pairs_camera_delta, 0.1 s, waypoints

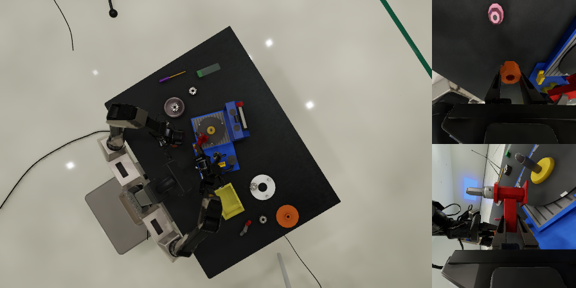R -93 10 1370, -30 -90 33, 42 18 89, 22. L -229 -6 1394, 10 13 99, 95 -29 -6, 38. Camera 1459, 0 -6 -100

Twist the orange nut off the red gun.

R: position x=+0 y=+0 z=+0 rotation rx=+0.1 ry=+0.1 rz=-0.1 grip=-22 | L: position x=+0 y=+3 z=+31 rotation rx=+1.6 ry=-2.1 rz=+0.2 grip=-38
